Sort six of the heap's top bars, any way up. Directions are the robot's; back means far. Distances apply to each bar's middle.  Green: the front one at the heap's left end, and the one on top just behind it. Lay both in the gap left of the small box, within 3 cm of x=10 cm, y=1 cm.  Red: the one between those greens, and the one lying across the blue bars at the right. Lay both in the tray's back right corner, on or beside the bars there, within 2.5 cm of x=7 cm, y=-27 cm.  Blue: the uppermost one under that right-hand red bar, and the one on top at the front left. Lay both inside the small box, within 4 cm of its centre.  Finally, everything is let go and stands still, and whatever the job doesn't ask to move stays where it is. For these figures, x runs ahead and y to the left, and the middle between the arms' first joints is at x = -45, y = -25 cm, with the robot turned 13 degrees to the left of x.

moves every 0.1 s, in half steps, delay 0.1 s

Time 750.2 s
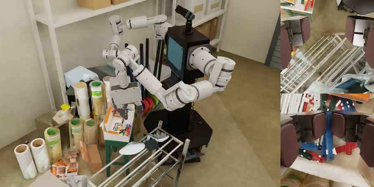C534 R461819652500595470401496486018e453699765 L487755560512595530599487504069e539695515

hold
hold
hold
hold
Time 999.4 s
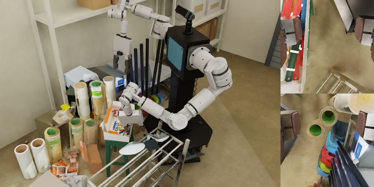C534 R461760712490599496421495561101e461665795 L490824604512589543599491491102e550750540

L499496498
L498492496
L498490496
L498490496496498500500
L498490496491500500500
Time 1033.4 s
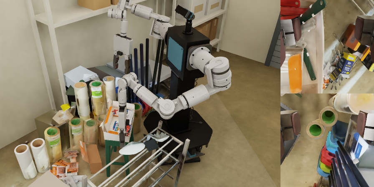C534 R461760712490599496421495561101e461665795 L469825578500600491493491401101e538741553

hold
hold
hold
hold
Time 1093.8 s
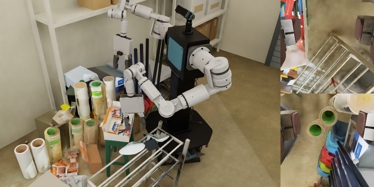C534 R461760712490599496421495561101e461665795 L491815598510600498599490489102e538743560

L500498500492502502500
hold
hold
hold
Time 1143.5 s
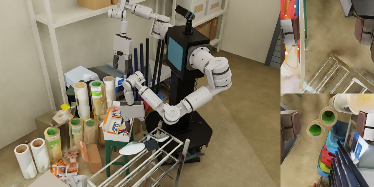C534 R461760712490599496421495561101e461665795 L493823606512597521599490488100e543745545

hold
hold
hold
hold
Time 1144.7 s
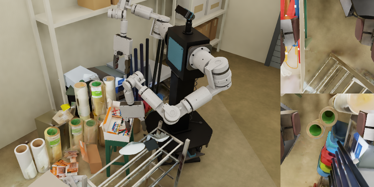C534 R461760712490599496421495561101e461665795 L493823606512597521599490488101e543745545

hold
hold
hold
hold
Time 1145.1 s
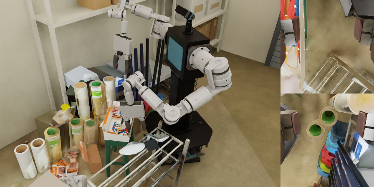C534 R461760712490599496421495561101e461665795 L493823606512597521599490488100e543745545

hold
hold
hold
hold
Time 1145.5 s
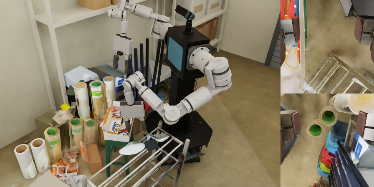C534 R461760712490599496421495561101e461665795 L493823606512597521599490488101e543745545

hold
hold
hold
hold
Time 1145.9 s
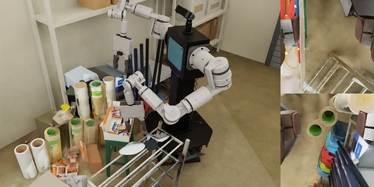C534 R461760712490599496421495561101e461665795 L493823606512597521599490488101e543745545

hold
hold
hold
hold
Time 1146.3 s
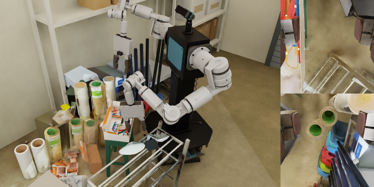C534 R461760712490599496421495561101e461665795 L493823606512597521599490488100e543745545

hold
hold
hold
hold
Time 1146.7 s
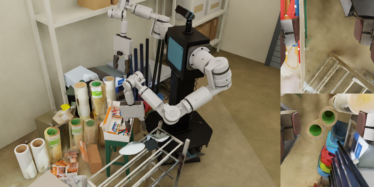C534 R461760712490599496421495561101e461665795 L493823606512597521599490488101e543745545

hold
hold
hold
hold
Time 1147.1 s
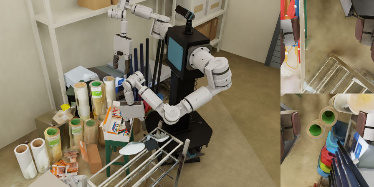C534 R461760712490599496421495561101e461665795 L492823606512597521599490488101e543745545

hold
hold
hold
hold
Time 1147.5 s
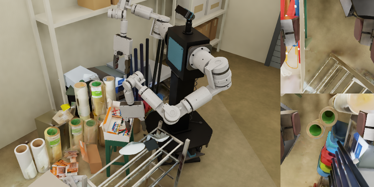C534 R461760712490599496421495561101e461665795 L492823606512597521599490488100e543745545

hold
hold
hold
hold
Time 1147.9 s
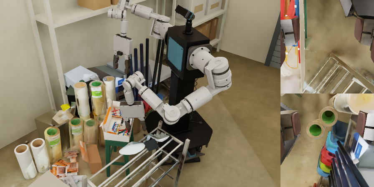C534 R461760712490599496421495561101e461665795 L492823606512597521599490488101e543745545

hold
hold
hold
L499500503
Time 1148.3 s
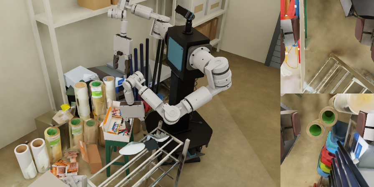C534 R461760712490599496421495561101e461665795 L492823606512597521599490488101e543745545

L500502504
L500502504
L500502504
L500502504
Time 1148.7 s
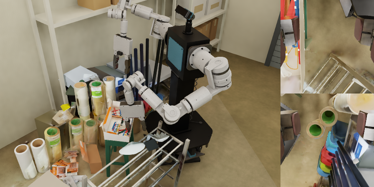C534 R461760712490599496421495561101e461665795 L493823606512597521599490488100e543745545

L502502504
L501502506
L500502504
L501504502
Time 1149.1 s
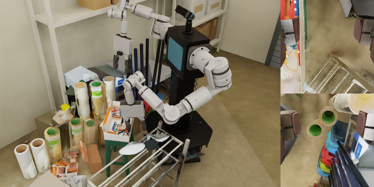C534 R461760712490599496421495561101e461665795 L493824607512597521599490488100e543745546

L501504502
L501504502
hold
hold
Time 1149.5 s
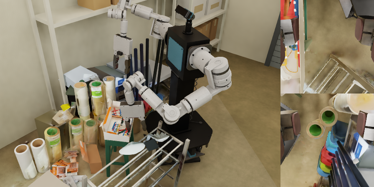C534 R461760712490599496421495561101e461665795 L493824607512597521599490488102e543745546

hold
hold
hold
hold
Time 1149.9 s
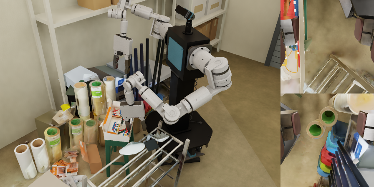C534 R461760712490599496421495561101e461665795 L493824608512597521599490488100e543745546

hold
hold
hold
L500502500
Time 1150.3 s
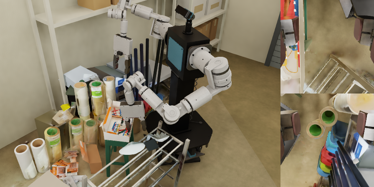C534 R461760712490599496421495561101e461665795 L493824608512597521599490488100e543745546

hold
hold
L500502500
hold
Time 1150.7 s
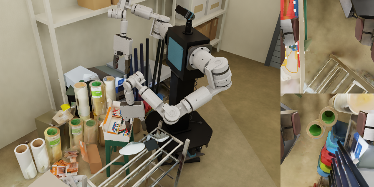C534 R461760712490599496421495561101e461665795 L493825608512597521599490488101e543745546

hold
L500502500
hold
hold
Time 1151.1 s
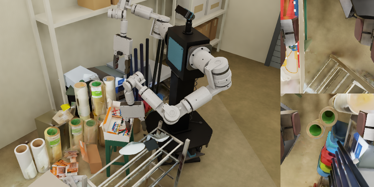C534 R461760712490599496421495561101e461665795 L493825608512597521599490489101e544745546

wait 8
L502500499
hold
hold
hold
L501500497
L500500496
L499500494
L499500494
L499500494
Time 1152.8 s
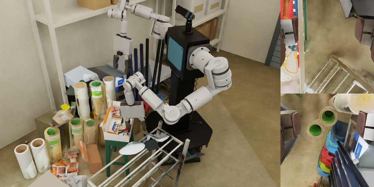C534 R461760712490599496421495561101e461665795 L493825607512597521599490488101e544745546

L499500494
L499500494
L499500494
L500500496
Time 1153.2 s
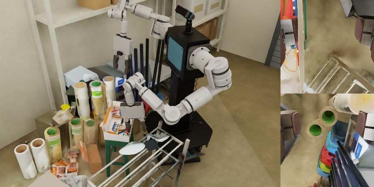C534 R461760712490599496421495561101e461665795 L493825606512597522599490488101e544745545

L500500496
L499500494
L499500494
L499500494
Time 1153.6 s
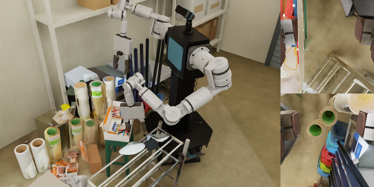C534 R461760712490599496421495561101e461665795 L493825605512597522599490488101e544745544

hold
hold
L498500496
L500500496
L499500494
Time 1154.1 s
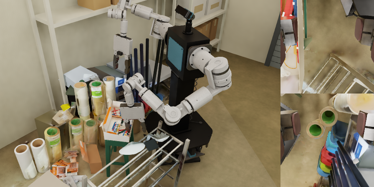C534 R461760712490599496421495561101e461665795 L493825605512597522599490488101e544745544

L498500496
hold
hold
L500502500
L500500500
L500500500
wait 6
L493494494493514499500
L487486486487528500500
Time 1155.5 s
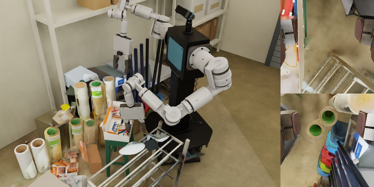C534 R461760712490599496421495561101e461665795 L492825603513597520599490486101e544744544

L484484485485532501500
L485488483485534501500
L485490483485534501500e473480550
L485492483483532501500e481490553
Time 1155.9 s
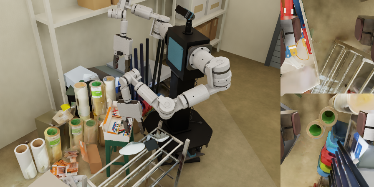C534 R461760712490599496421495561101e461665795 L489823599515599506593488465101e536737550

L494496496492518502500
L495496494492520502500
L491498486488526503500
L492498493490518502500e499508531
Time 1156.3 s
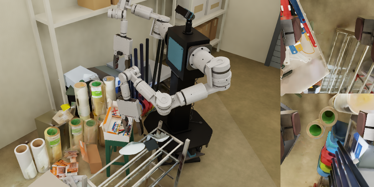C534 R461760712490599496421495561101e461665795 L488822597514599495585485450101e534736557

L494498492490518502500e505516533
L496500495490524502500
L495498494493522503500
L495498494493520503500
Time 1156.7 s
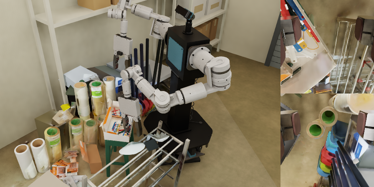C534 R461760712490599496421495561101e461665795 L486822595511599487577483438101e533737562

L492498493493520503500e508516521
L492500493493518503500e511522524
L498502501495514503500
L496500497495512504500
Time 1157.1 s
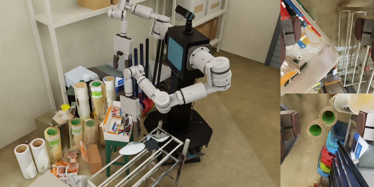C534 R461760712490599496421495561101e461665795 L484822593506598480568482429101e534739565

L496500495495512504500
L496500495496512502500e510518513
L496500495496510502500e513520518
L500502500496508502500
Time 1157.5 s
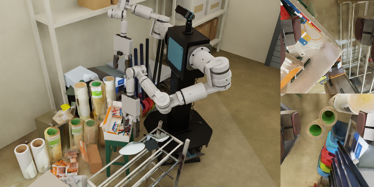C534 R461760712490599496421495561101e461665795 L483822592501597476562481424101e536741566

L499502498496510502500
L496500497497508504500
Le510514511
L498500496498506501500e511516515
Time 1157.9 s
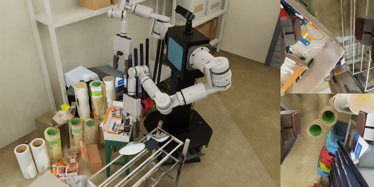C534 R461760712490599496421495561101e461665795 L483821592498597474558480421101e537742567

L500502500498508501500
L497500499498508501500
L496500497496508502500
L496500497497510504500e512516507
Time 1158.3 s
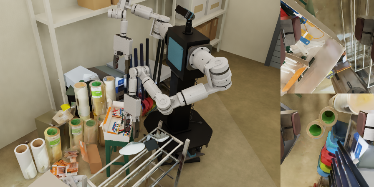C534 R461760712490599496421495561101e461665795 L482822591496596473554479418101e538745568

L496500497497510504500e515520508
L500502500498508501500
L497500499498508501500
hold
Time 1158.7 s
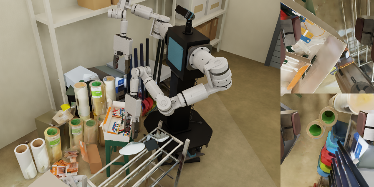C534 R461760712490599496421495561101e461665795 L481821591492595471548479415101e540747569

Le505508506
Le505508506
hold
hold
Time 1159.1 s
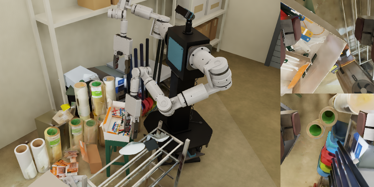C534 R461760712490599496421495561101e461665795 L481822590491595471547478415101e541748569

hold
hold
L501502502
L502504504
L504504503
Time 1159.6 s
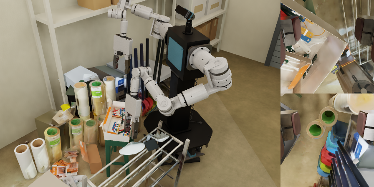C534 R461760712490599496421495561101e461665795 L481822591491595471547478415101e541748569

L504504503
Le511512515
L503502501e511514515
L505504502
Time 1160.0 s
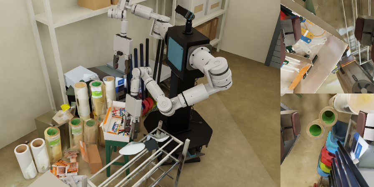C534 R461760712490599496421495561101e461665795 L481822591491595471547478415101e542749571

L504502498
L503500501
L504500503
L500500500
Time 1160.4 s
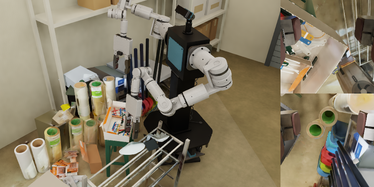C534 R461760712490599496421495561101e461665795 L482822591491595471547478415101e543750571

L500500500
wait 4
L500502500
L500504500
L500504500
L498504501
hold
hold
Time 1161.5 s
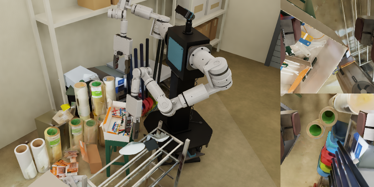C534 R461760712490599496421495561101e461665795 L482823591491595471547478415101e543750571

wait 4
L499502498
L499504498
L501504497
L500504500
hold
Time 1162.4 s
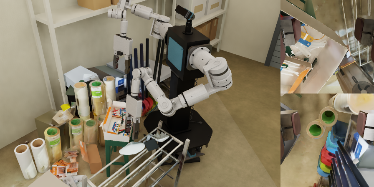C534 R461760712490599496421495561101e461665795 L482824591491595471547478415101e543751571

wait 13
L499500498
hold
L498500496
L497500495
L497500495
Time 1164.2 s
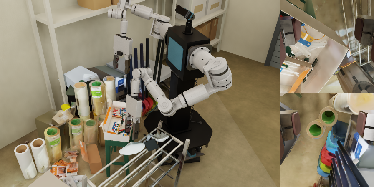C534 R461760712490599496421495561101e461665795 L482824591491595471547478414101e543751571

L498500496
L500500496
L499500494
L497500495
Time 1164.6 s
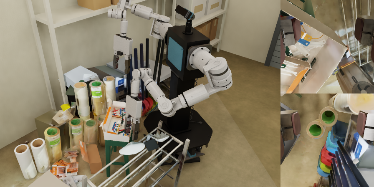C534 R461760712490599496421495561101e461665795 L482824590492595471547478415101e543751570

L498500496
L500502496
L499504494
L497502495
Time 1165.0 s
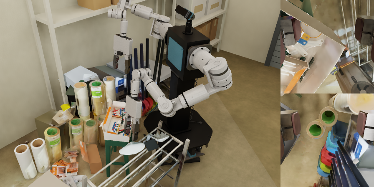C534 R461760712490599496421495561101e461665795 L482824589492595471547478415101e543751570

L498500496
L498500496
L500500496
L500500496
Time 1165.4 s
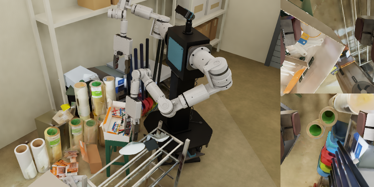C534 R461760712490599496421495561101e461665795 L482824588492595471547478414101e543751569

L497500495
L498500496
Le505506506
Le505506506
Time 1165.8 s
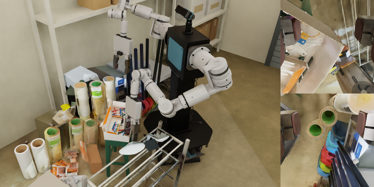C534 R461760712490599496421495561101e461665795 L481824587491595471547478414101e543751569

hold
hold
hold
hold
hold
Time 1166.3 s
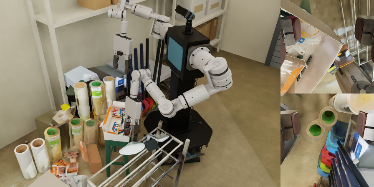C534 R461760712490599496421495561101e461665795 L481824587491595471547478415101e543751569

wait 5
L500498496497500499500
L499498494496500495500
L498498496
L497496495496498497500
